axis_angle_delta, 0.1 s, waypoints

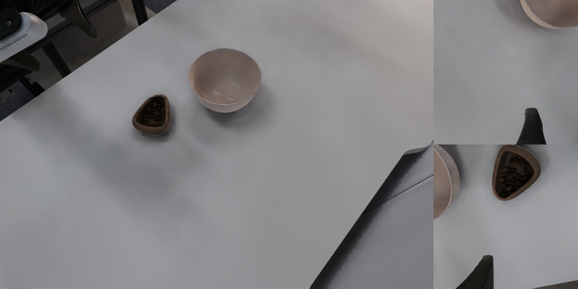R 214 -235 215, 12 31 -94, -48 -81 -33, 99. L 276 163 243, 14 -41 -90, -58 -77 26, 51. Camera 611 -330 545, -30 34 -89, 75 66 0

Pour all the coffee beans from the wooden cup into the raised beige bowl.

right position: 2.0 1.3 -2.1; rotation: 0.26 0.80 -0.53 10.6
left position: 3.1 -3.2 -1.6; rotation: -0.47 0.21 -0.86 4.4; gripper: 4.9
